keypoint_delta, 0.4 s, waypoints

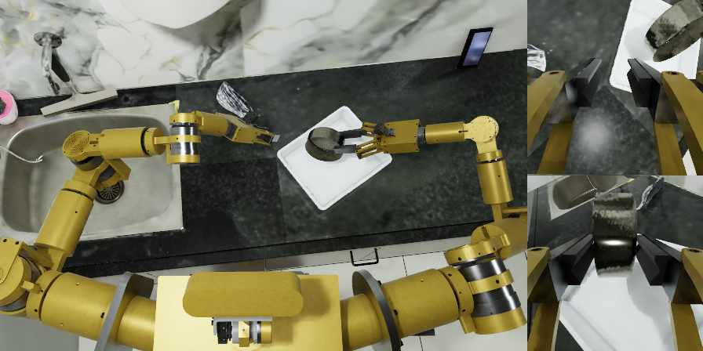R 221 1168 486, -84 52 13, 30 25 92, 43. L 11 1137 500, 50 82 27, 75 -25 -61, 29. Camera 1328, 0 95 31, 100 1 0

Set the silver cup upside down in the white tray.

R497512490522524557482475476 L500500500503499497496501503
